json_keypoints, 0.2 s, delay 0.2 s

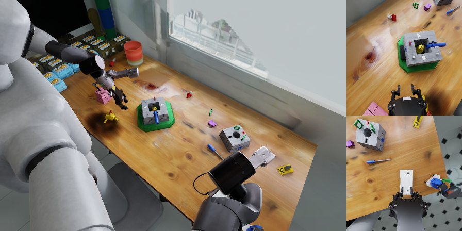R 300 -450 114, 25 -6 -97, -25 -97 0, 24. L 338 163 41, 26 -22 -94, -64 -76 0, 41. Camera 49 -447 735, 45 43 -78, 69 -73 0
{"right": {"points": [270.2, -442.6, 230.0, 306.0, -428.8, 114.1, 294.8, -471.6, 114.0]}, "left": {"points": [306.6, 189.8, 154.1, 318.6, 139.6, 41.5, 357.9, 186.2, 41.4]}}

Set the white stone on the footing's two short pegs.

{"right": {"points": [274.0, -444.6, 219.6, 315.8, -409.0, 103.7, 292.5, -496.2, 103.7]}, "left": {"points": [306.6, 190.1, 154.0, 318.5, 139.6, 41.6, 358.2, 186.6, 41.5]}}
